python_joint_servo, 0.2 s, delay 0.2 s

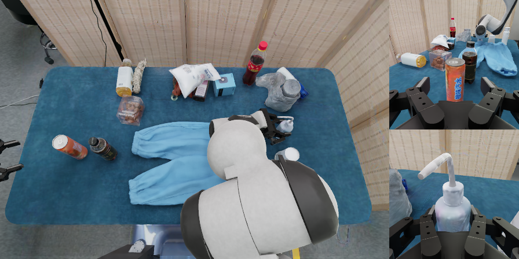R joints 42 44 -35 -120 -67 127 103, 561 -381 63, 18 -93 -31, -98 -20 3, 47. L joints 51 36 14 -104 -57 74 106, 397 566 172, 43 -87 -24, -90 -44 0, 78. Camera 229 -20 847, 37 0 -93, 2 -100 0
right.servo_j([0.733, 0.769, -0.617, -2.093, -1.172, 2.211, 1.805])
right.gripper.move(0.047)
left.servo_j([0.898, 0.636, 0.240, -1.808, -1.000, 1.286, 1.851])
left.gripper.move(0.078)

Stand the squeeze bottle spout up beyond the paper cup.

right.servo_j([0.719, 0.804, -0.612, -2.047, -1.145, 2.205, 1.817])
right.gripper.move(0.007)
